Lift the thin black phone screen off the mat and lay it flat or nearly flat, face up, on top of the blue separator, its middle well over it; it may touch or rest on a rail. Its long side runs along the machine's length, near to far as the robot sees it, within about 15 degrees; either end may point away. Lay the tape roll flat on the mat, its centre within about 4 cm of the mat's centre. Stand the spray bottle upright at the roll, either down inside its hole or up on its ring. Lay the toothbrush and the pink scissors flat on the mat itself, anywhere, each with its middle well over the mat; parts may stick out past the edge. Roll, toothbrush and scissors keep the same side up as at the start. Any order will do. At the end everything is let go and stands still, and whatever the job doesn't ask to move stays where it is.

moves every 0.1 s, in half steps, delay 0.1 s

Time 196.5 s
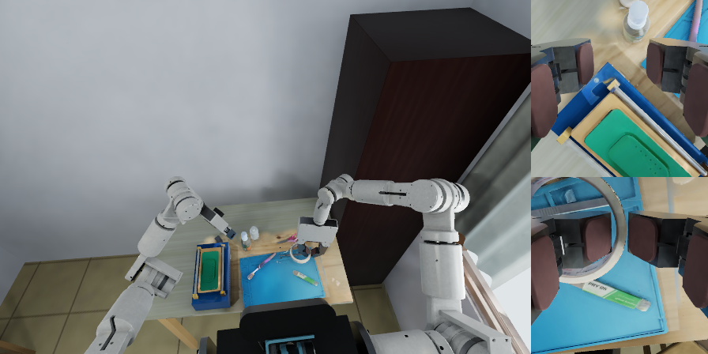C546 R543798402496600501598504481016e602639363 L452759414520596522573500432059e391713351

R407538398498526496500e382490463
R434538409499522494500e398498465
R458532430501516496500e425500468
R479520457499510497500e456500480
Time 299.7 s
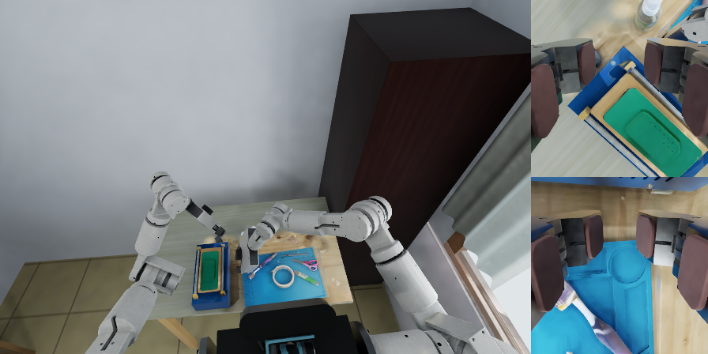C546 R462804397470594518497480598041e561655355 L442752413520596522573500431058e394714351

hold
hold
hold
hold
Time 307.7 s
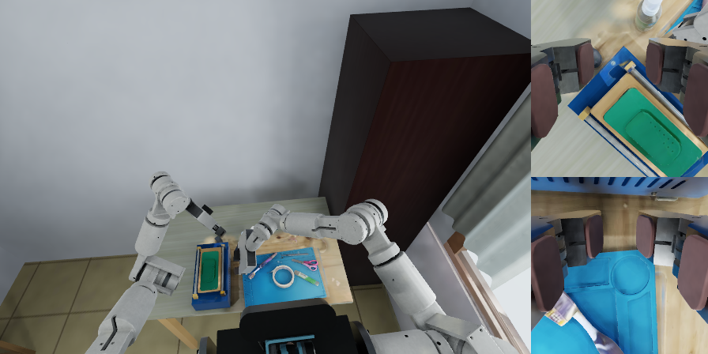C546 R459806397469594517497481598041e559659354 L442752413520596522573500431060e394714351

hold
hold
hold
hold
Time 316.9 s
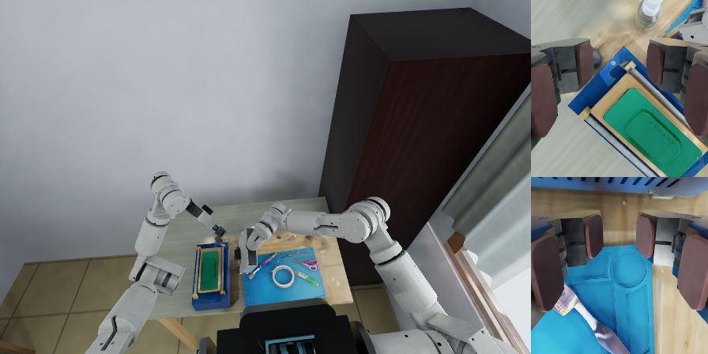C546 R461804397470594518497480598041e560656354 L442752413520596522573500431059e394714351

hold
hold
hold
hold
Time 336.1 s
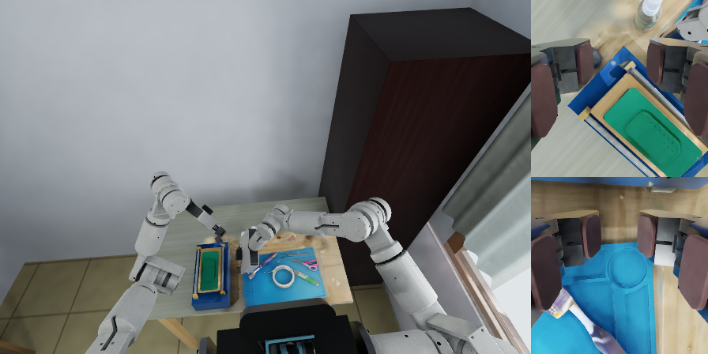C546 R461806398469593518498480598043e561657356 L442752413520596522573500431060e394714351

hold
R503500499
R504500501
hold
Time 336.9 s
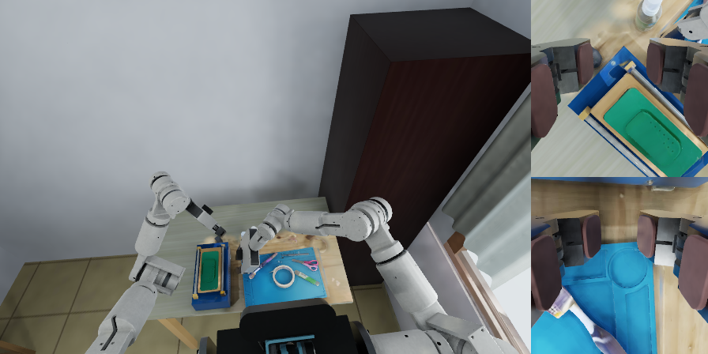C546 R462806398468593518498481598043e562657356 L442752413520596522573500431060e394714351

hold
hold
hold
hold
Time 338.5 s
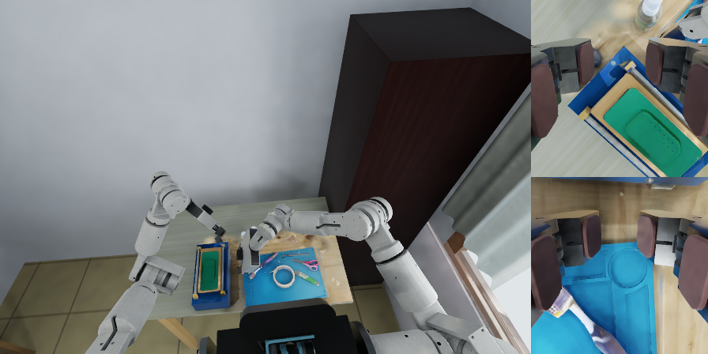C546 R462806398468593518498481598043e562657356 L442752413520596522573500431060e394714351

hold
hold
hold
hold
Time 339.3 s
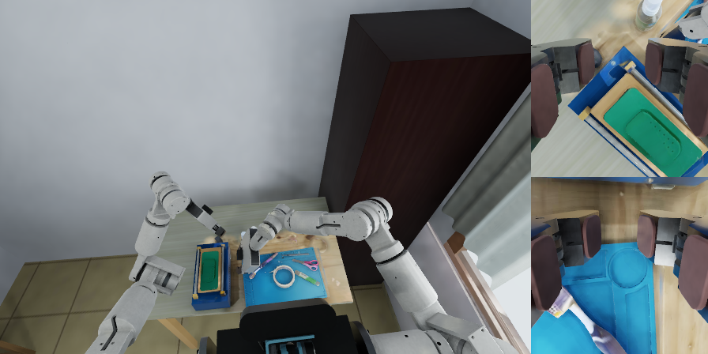C546 R462806398468593518498481598043e562657356 L442752413520596522573500431059e394714351

hold
hold
hold
hold
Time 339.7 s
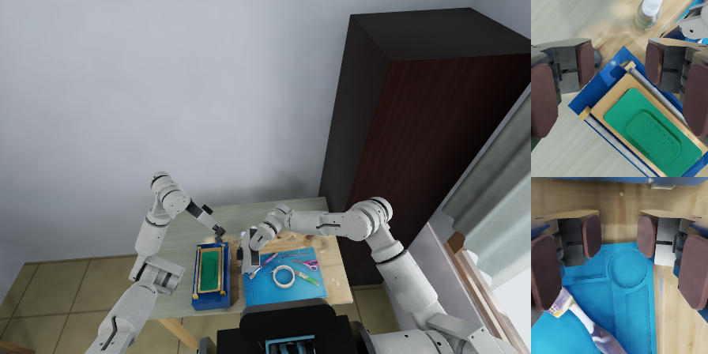C546 R462806398468593518498481598043e562657356 L442752413520596522573500431059e394714351

hold
hold
hold
hold
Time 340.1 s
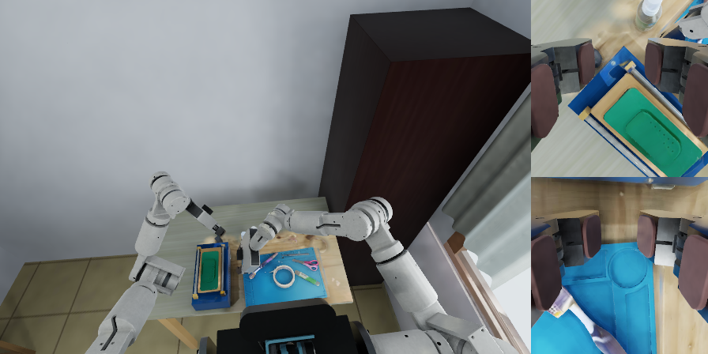C546 R462806398468593518498481598043e562657356 L442752413520596522573500431059e394714351

hold
hold
hold
hold
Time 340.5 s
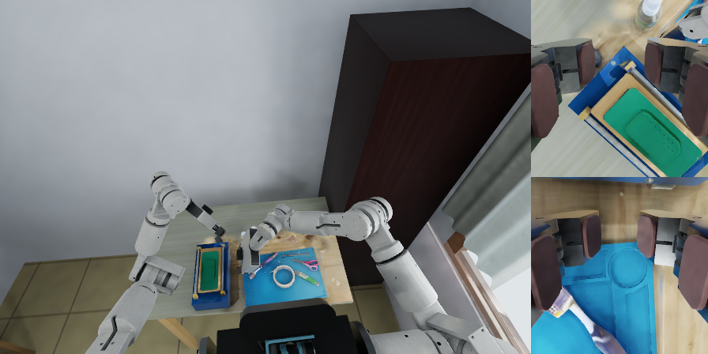C546 R462806398468593518498481598043e562657356 L442752413520596522573500431058e394714351

hold
hold
hold
hold
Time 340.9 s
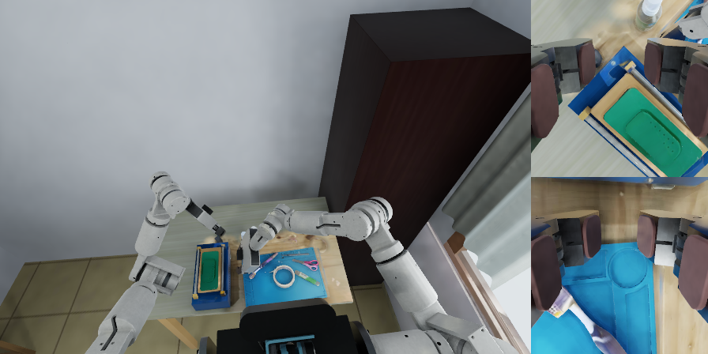C546 R462806398468593518498481598043e562657356 L442752413520596522573500431058e394714351

hold
hold
hold
hold
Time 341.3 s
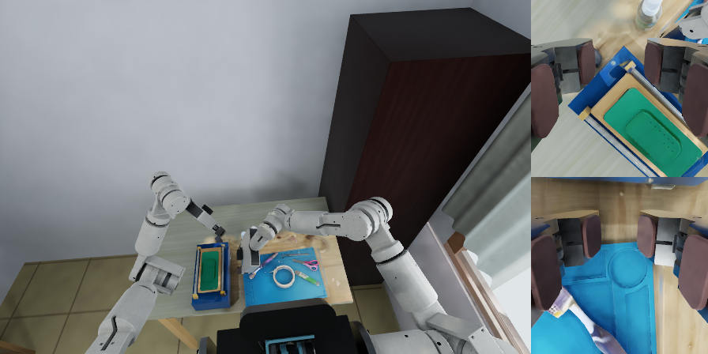C546 R462806398468593518498481598043e562657356 L442752413520596522573500431058e394714351

hold
hold
hold
hold
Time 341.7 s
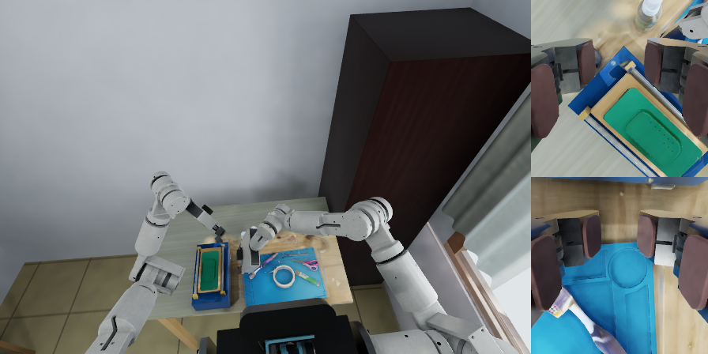C546 R462806398468593518498481598043e562657356 L442752413520596522573500431058e394714351

hold
hold
R504502501
R506502502
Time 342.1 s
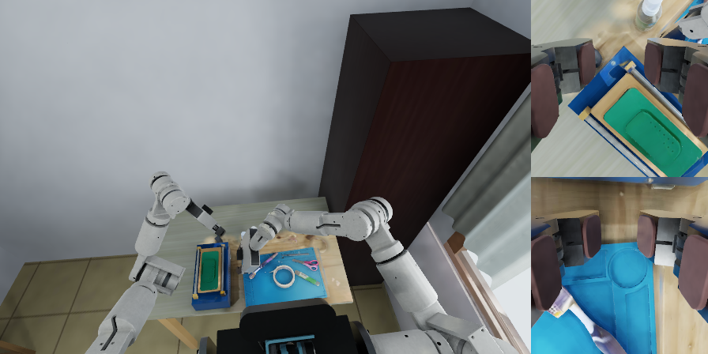C546 R462806398468593518498481598043e562657356 L442752413520596522573500431057e394714351

R506502502
R506500502
R505500503
R506500502
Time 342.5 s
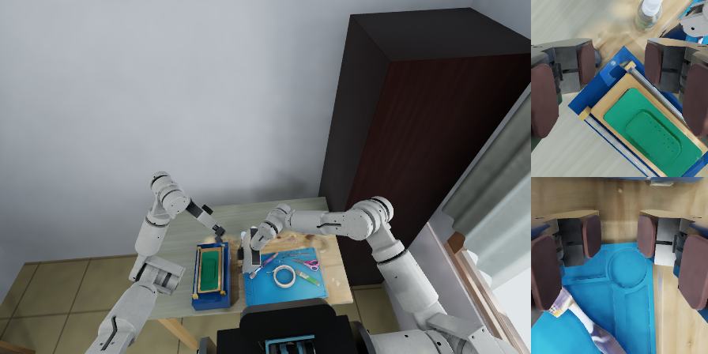C546 R463806399468593518498480598043e563657356 L442752413520596522573500431058e394714351

R504500501
R504502501
R506502502
R507500504
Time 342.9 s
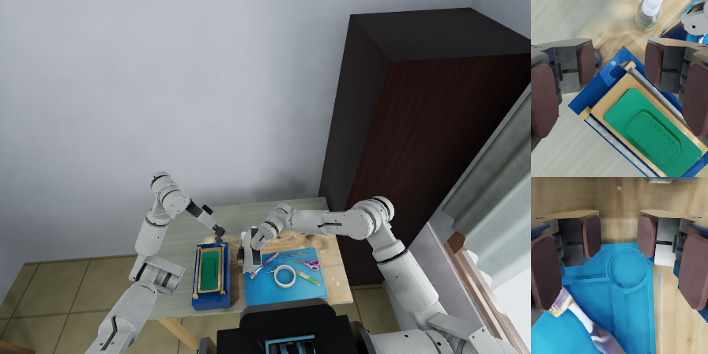C546 R464806399468593518498480598043e563656357 L442752413520596522573500431057e394714351

R503500502
R503500502
R506502502
R506502502
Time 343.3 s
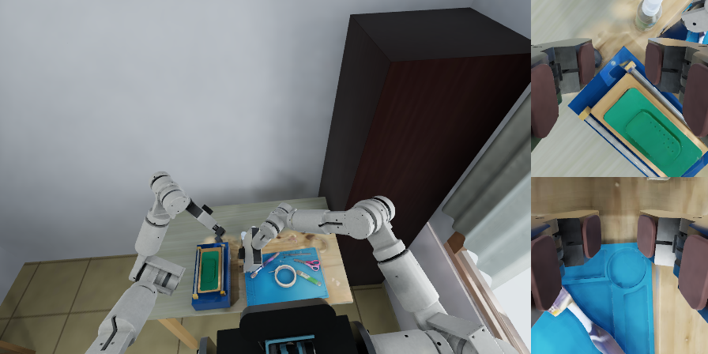C546 R464806399468593518498480598043e564656357 L442752413520596522573500431057e394714351

R504500501
hold
hold
hold
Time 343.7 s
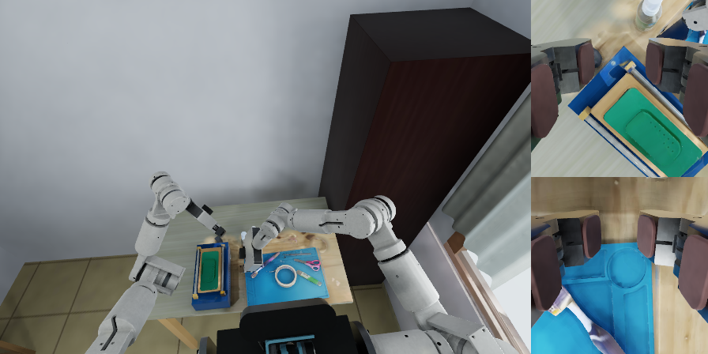C546 R465806399468593518498480598043e564656357 L442752413520596522573500431058e394714351

hold
hold
hold
hold
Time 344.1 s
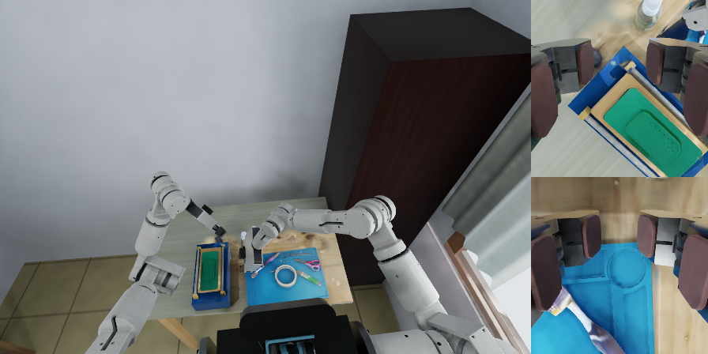C546 R465806399468593518498480598043e564656357 L442752413520596522573500431058e394714351

hold
hold
hold
hold
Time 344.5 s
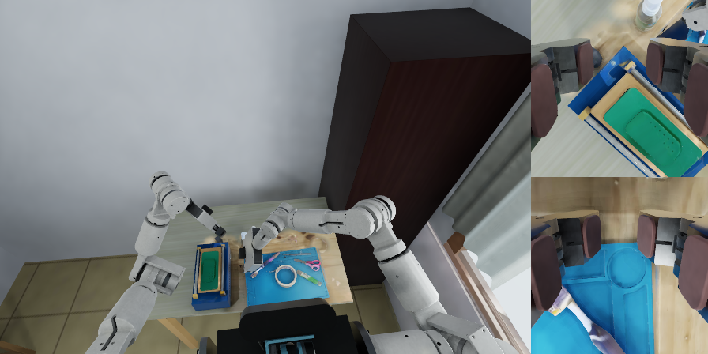C546 R465806399468593518498480598043e564656357 L442752413520596522573500431059e394714351

hold
hold
hold
hold
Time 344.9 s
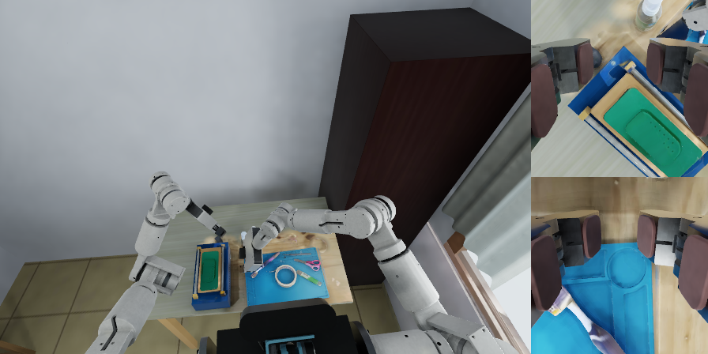C546 R465806399468593518498480598043e564656357 L442752413520596522573500431059e394714351

hold
hold
hold
hold
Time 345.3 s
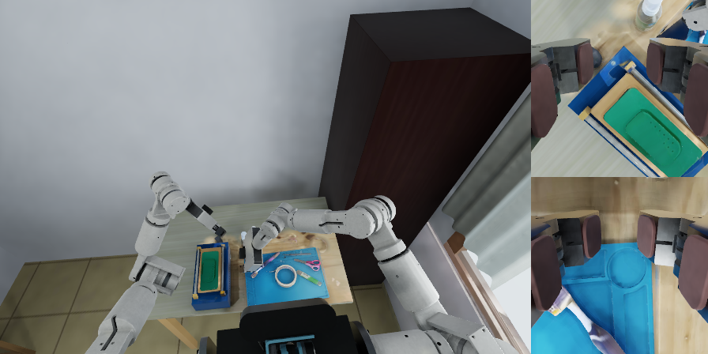C546 R465806399468593518498480598043e564656357 L442752413520596522573500431060e394714351

hold
hold
hold
hold
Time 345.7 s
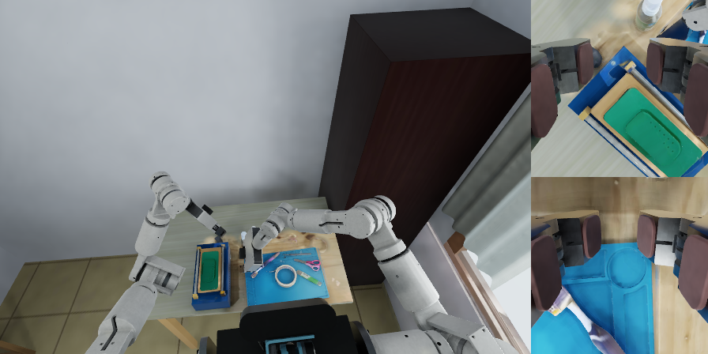C546 R465806399468593518498480598043e564656357 L442752413520596522573500431060e394714351

hold
hold
hold
hold
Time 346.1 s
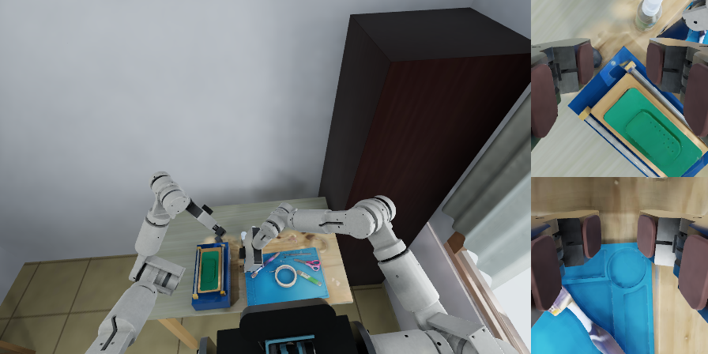C546 R465806399468593518498480598043e564656357 L442752413520596522573500431060e394714351

hold
hold
hold
hold
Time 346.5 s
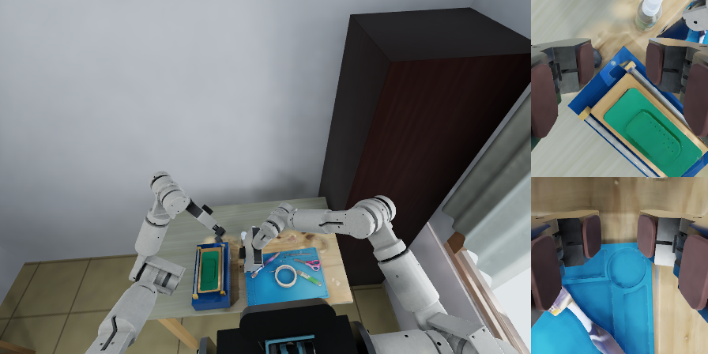C546 R465806399468593518498480598043e564656357 L442752413520596522573500431060e394714351

hold
hold
hold
hold
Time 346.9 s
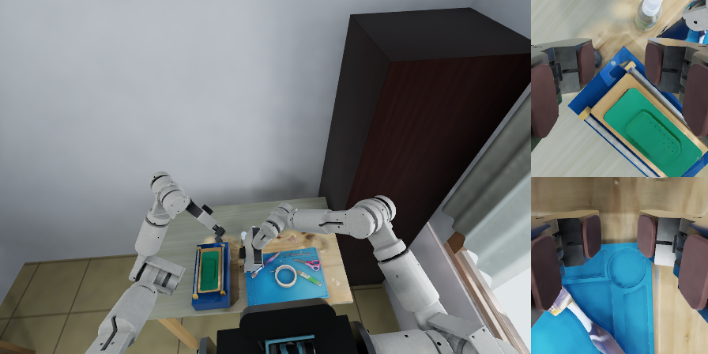C546 R465806399468593518498480598043e564656357 L442752413520596522573500431059e394714351

hold
hold
hold
hold
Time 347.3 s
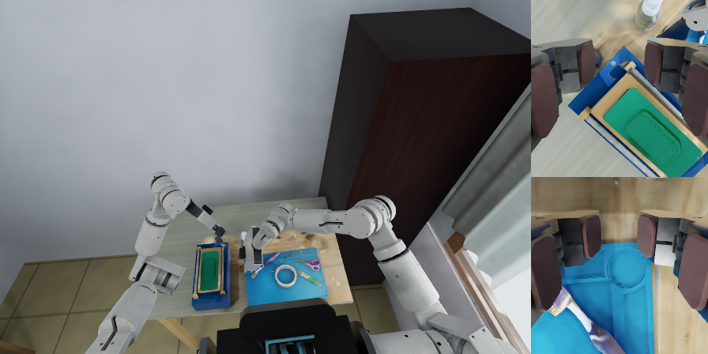C546 R465806399468593518498480598043e564656357 L442752413520596522573500431058e394714351

R500488500
R496474499
R513450499
R532432500
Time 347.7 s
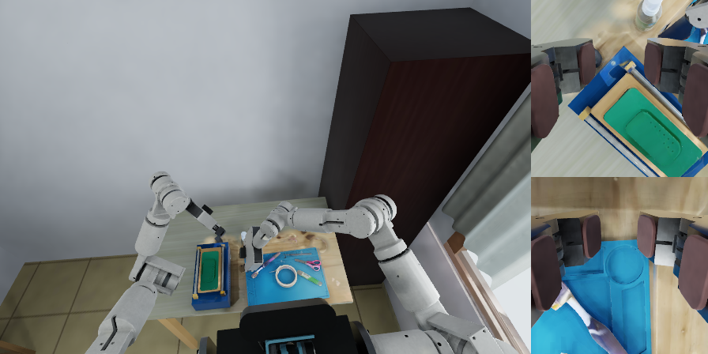C546 R466803399469594518497480598043e565653357 L442752413520596522573500431058e394714351

R563430499498500496500
R585436495497498493500
R590438496497498493500
R593438495497500493500
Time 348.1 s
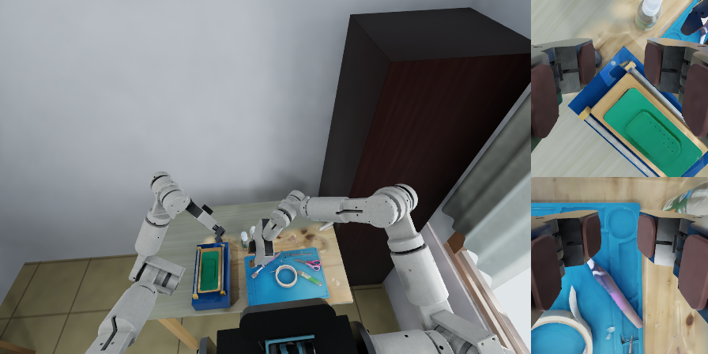C546 R481790398473595516496482598043e576640356 L442752413520596522573500431058e394714351

R593436495497500493500
R593436495496500492500e577454494
R592438497496500492500e575462493
R588440495496500495500
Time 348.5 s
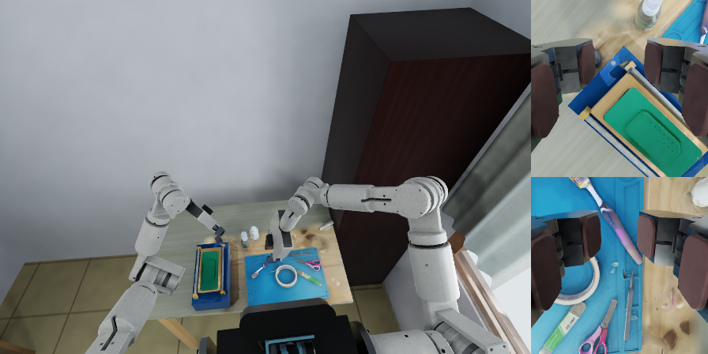C546 R501777397479597513494486599043e591629354 L442752413520596522573500431058e394714351

R590438496495500494500
R593438495496498492500
R592438497496500492500
R593438495496500492500
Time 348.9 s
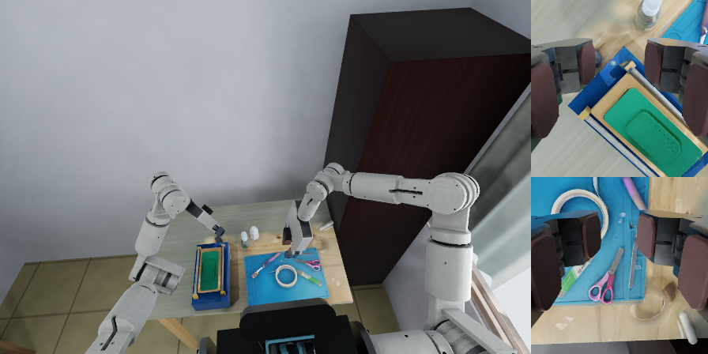C546 R521764395484598509493490599043e605622351 L442752413520596522573500431058e394714351

R591440494497500493500
R590440496497500493500
R593438495496500492500
R591440494496500492500
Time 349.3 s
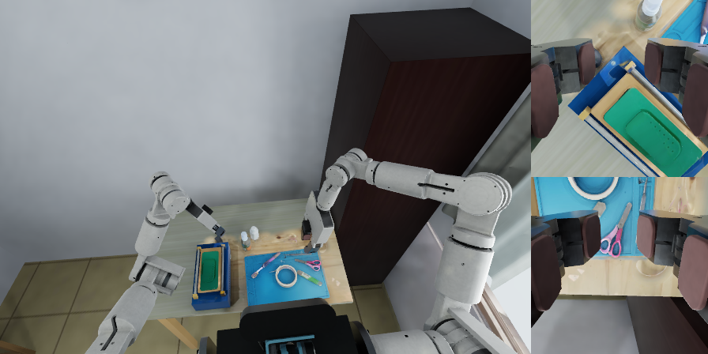C546 R541752393490599505491494599043e617616345 L442752413520596522573500431057e394714351

R591440494497500493500
R592438497497500493500
R583446496
R573452496498502496500
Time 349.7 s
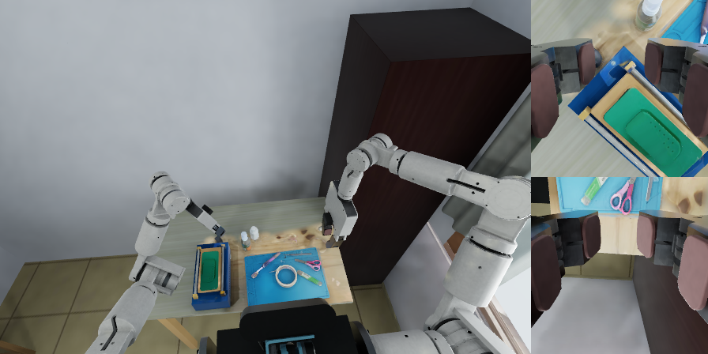C546 R561739391496600503491497600043e627612339 L442752413520596522573500431057e394714351

R540472498
R509492501
hold
hold
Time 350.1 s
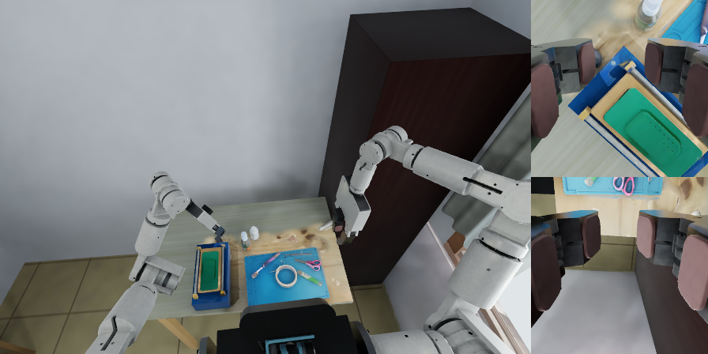C546 R568734391498600502491498600043e632611336 L442752413520596522573500431057e394714351

hold
hold
hold
hold
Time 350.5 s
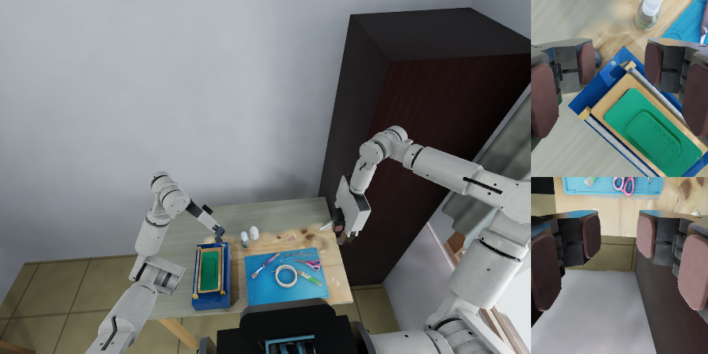C546 R568734391498600502491498600043e632611336 L442752413520596522573500431057e394714351

hold
hold
hold
hold
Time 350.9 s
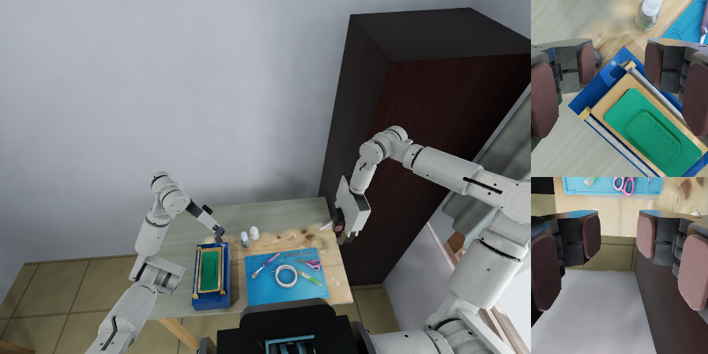C546 R568734391498600502491498600043e632611336 L442752413520596522573500431057e394714351

hold
hold
hold
hold
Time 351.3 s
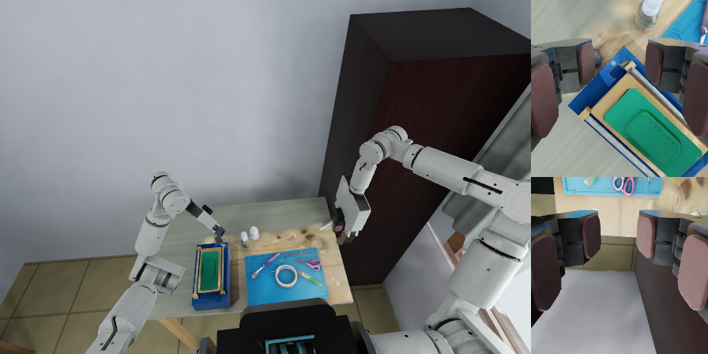C546 R568734391498600502491498600043e632611336 L442752413520596522573500431057e394714351

hold
hold
hold
hold
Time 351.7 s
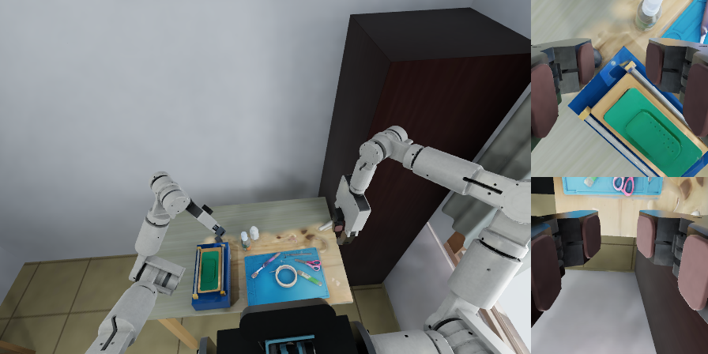C546 R568734391498600502491498600043e632611336 L442752413520596522573500431058e394714351

hold
hold
hold
hold
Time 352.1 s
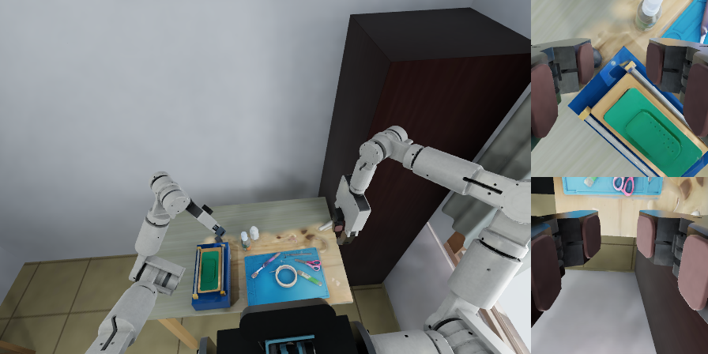C546 R568734391498600502491498600043e632611336 L442752413520596522573500431058e394714351

hold
hold
hold
hold
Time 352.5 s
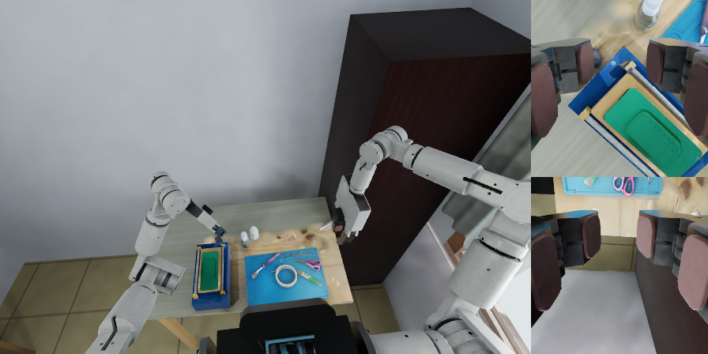C546 R568734391498600502491498600043e632611336 L442752413520596522573500431057e394714351

hold
hold
hold
hold
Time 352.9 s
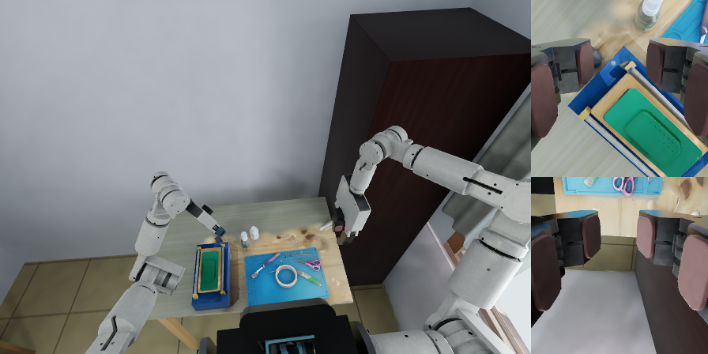C546 R568734391498600502491498600043e632611336 L442752413520596522573500431058e394714351

hold
hold
hold
hold
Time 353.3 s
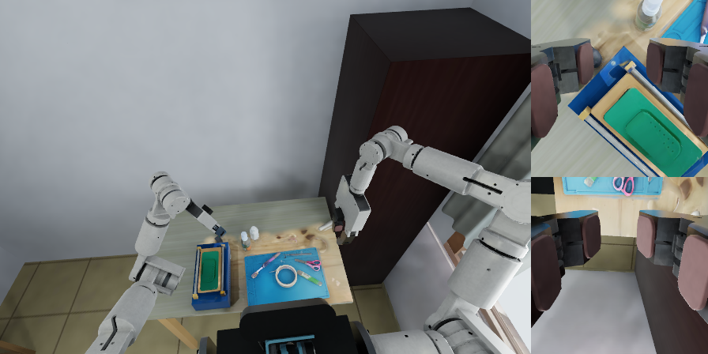C546 R568734391498600502491498600043e632611336 L442752413520596522573500431059e394714351

hold
hold
hold
hold
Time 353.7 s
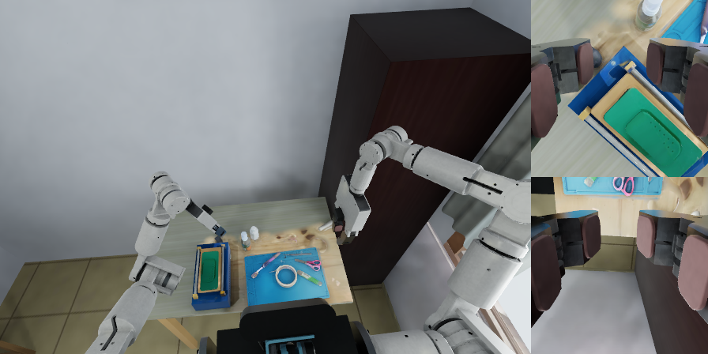C546 R568734391498600502491498600043e632611336 L442752413520596522573500431059e394714351

hold
hold
hold
hold
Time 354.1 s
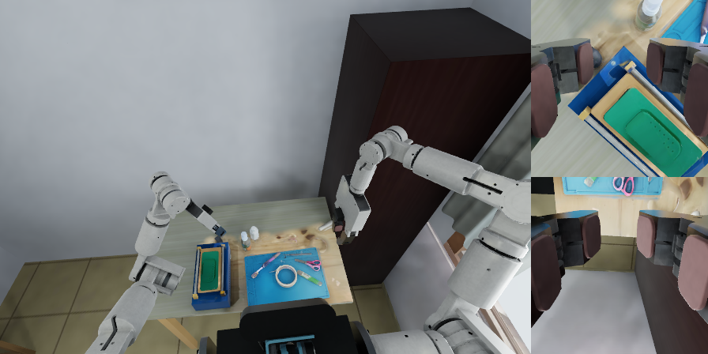C546 R568734391498600502491498600043e632611336 L442752413520596522573500431058e394714351

hold
hold
hold
hold
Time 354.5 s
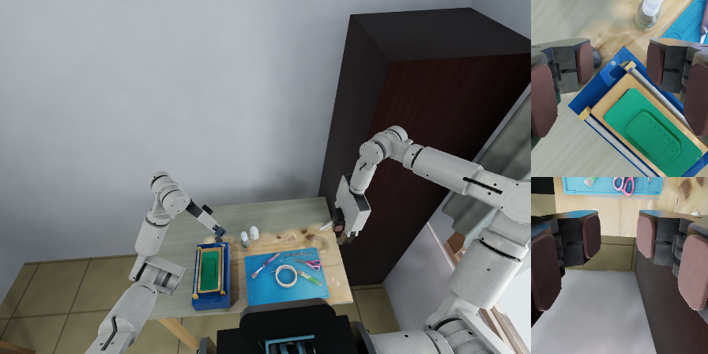C546 R568734391498600502491498600043e632611336 L442752413520596522573500431060e394714351

hold
hold
hold
hold
